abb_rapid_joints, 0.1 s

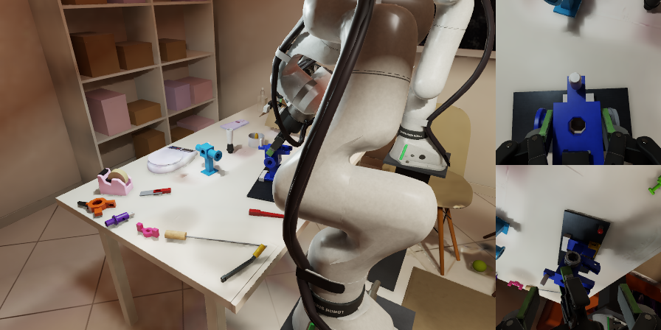R joints 9 -7 25 -138 39 142 67, 414 -142 232, 2 43 -90, -87 -44 -23, 86. L joints -81 22 25 -120 37 143 -99, 407 9 133, 51 14 -85, 23 -97 -2, 52. Camera -104 936 642, 49 -73 -48, -83 -55 -1
T_ROB_R: MoveAbsJ [8.6,-6.5,24.9,-138.4,39.4,141.8,66.7], vmax, fine, tool0;
T_ROB_R: g_MoveTo 85.6;
T_ROB_L: MoveAbsJ [-80.9,21.8,25.1,-119.8,37.3,143.4,-98.9], vmax, fine, tool0;
T_ROB_L: g_MoveTo 51.6;

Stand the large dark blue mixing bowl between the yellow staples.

T_ROB_L: MoveAbsJ [-81.8,21.3,24.8,-122.0,37.1,144.7,-101.5], vmax, fine, tool0;
T_ROB_L: g_MoveTo 11.8;
